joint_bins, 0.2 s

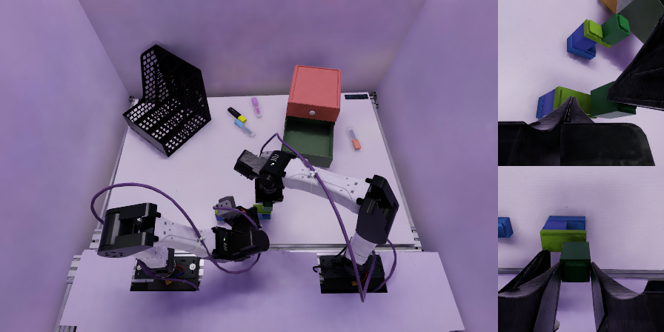R joints 58 97 84 -66 16 56, 186 -33 127, 32 0 -95, 1 -100 0, 31. L joints -86 85 32 5 -70 -85, 169 14 92, 95 -16 -25, 3 -79 61, 0. Camera -185 8 952, 52 2 -86, 0 -100 -2

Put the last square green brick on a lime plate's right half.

128 128 124 132 128 129 51 128 128 128 128 128 128 0
